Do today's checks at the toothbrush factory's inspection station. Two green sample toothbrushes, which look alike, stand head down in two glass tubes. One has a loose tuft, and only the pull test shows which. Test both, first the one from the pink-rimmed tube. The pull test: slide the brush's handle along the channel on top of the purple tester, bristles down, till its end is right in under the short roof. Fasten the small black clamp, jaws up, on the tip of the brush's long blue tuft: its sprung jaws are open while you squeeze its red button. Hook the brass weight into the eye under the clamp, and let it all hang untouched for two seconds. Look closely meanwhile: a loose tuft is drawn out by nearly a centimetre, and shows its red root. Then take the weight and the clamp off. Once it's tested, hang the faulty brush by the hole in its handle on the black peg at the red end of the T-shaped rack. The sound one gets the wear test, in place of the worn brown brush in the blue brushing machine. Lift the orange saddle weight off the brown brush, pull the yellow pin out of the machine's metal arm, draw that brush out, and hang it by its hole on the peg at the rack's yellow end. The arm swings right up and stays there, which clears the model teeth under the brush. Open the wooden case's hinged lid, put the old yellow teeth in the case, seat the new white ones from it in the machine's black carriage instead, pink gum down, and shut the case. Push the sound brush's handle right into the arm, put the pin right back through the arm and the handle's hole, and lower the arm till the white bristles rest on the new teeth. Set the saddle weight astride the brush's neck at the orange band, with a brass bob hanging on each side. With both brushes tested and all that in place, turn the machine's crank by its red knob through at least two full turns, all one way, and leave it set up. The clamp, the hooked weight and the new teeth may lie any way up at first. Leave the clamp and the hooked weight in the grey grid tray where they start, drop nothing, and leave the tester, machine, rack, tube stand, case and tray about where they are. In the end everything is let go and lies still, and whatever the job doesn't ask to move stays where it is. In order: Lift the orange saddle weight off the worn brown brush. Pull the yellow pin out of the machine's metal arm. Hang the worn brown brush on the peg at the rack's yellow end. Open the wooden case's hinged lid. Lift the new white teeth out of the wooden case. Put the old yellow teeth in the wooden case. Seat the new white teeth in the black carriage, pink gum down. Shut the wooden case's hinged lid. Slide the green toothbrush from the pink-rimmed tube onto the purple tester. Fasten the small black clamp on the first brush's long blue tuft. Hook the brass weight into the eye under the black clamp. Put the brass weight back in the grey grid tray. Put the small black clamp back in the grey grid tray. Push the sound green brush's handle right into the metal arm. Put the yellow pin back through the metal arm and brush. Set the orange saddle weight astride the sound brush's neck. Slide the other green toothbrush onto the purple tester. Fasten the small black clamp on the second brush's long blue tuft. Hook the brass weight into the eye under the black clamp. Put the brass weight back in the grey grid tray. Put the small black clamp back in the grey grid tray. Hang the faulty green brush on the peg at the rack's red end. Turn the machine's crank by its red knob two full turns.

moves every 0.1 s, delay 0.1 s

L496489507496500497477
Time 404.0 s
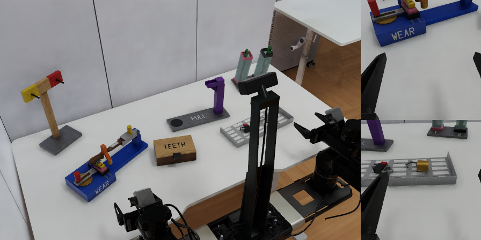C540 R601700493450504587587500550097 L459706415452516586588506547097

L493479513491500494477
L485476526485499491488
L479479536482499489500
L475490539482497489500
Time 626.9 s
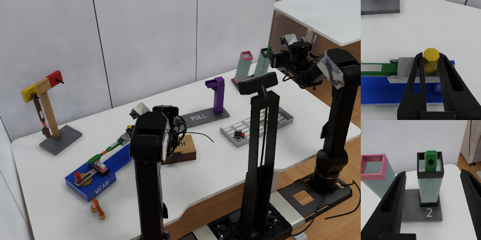C540 R588679573475513596597501525060 L450701484428534561564499577030

hold
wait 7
L507492492
L514485485
L510472479500500499515
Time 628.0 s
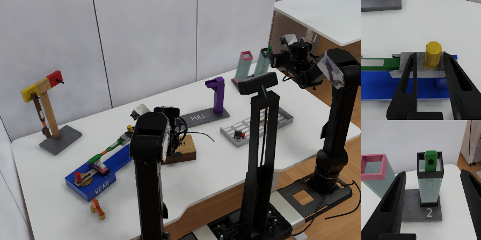C540 R588679573475513596597501525060 L452701481428535559564501577030

L503464476498500498515
L489460467497499497508
L480459461496499497500
L476468461496498496500
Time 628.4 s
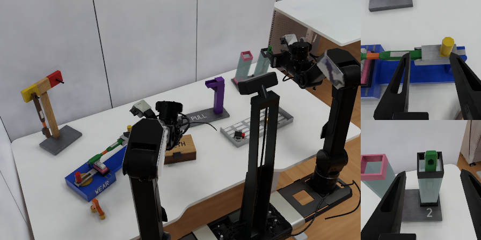C540 R588679573475513596597501525060 L450691470429543556564507576045

L477477464497497496500
L479484466496497497500
L480492467495498496500
L480498467495498496500
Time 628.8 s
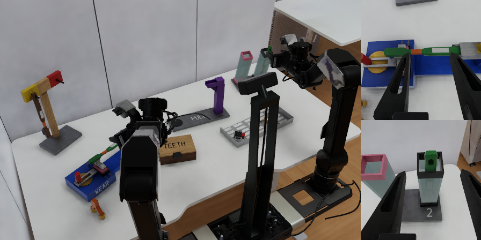C540 R588679573475513596597501525060 L442686457431552551564510576045

L479500465495497496500
L480506465495498495500
L480510465495497495500
L481512465495497495500
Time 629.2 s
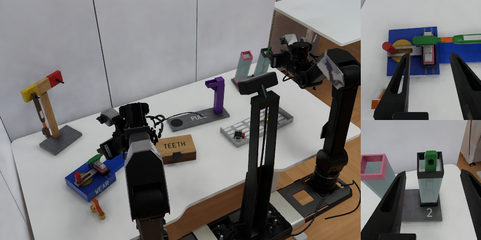C540 R588679573475513596597501525060 L435689445435561545564512576045

L486513465496497495500
L490515464498497494500
L493515464498498494500
L497515463500498495500
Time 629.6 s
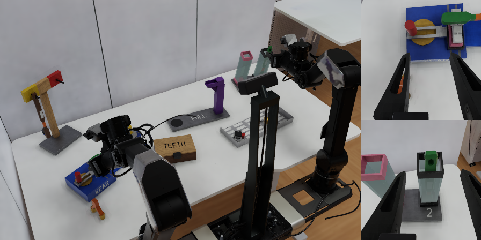C540 R588679573475513596597501525060 L431695433440569542565511575045

L500515466502498495500
L502513469502497496500
L501508476501497498500
L503507482502498499500
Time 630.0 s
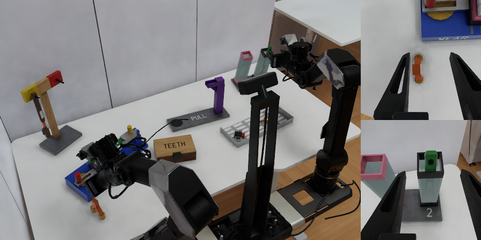C540 R588679573475513596597501525060 L432701422445572542565506576045

L505507486503499499500
L505506488503499500500
L504504490
L503503492502499500500
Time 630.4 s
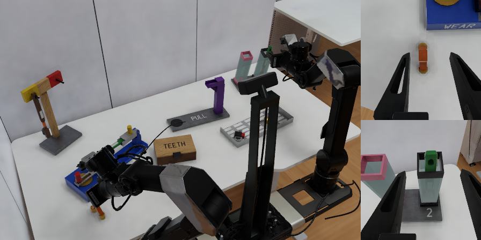C540 R588679573475513596597501525060 L434703417446572544565503576045

L503503493
L503504492501499500500
L504504493502499500500
L503504494
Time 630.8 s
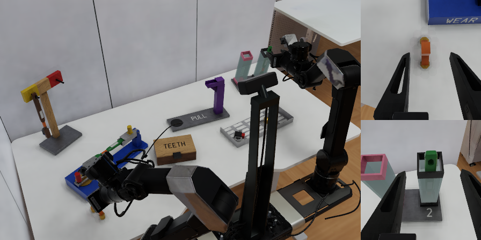C540 R588679573475513596597501525060 L435705415446571546565500576045

L501502496
L501500498
hold
hold
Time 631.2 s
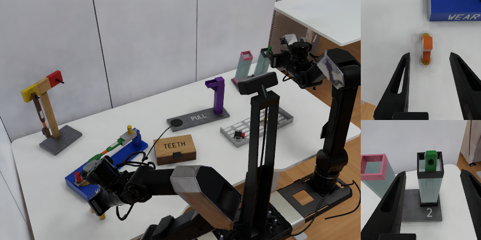C540 R588679573475513596597501525060 L435705414446571546564500577045

hold
hold
L496510503500500500488
L493517506500500499488
L496518505500501497494
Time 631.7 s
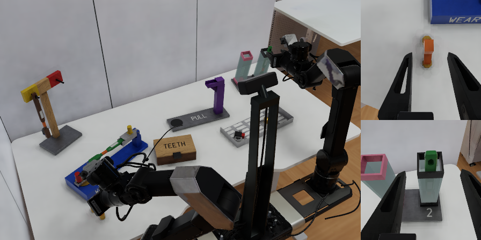C540 R588679573475513596597501525060 L434706415445569546564501577037

L496516505
L495514504
L496514504
L498511503
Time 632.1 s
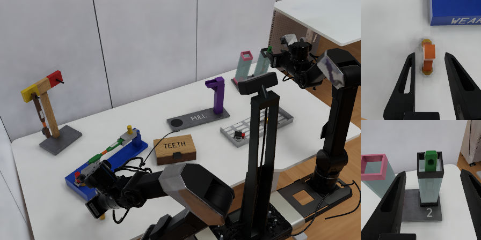C540 R588679573475513596597501525060 L432712417446570547565499576034

L498509503
L497508503
L496509503
L496509504
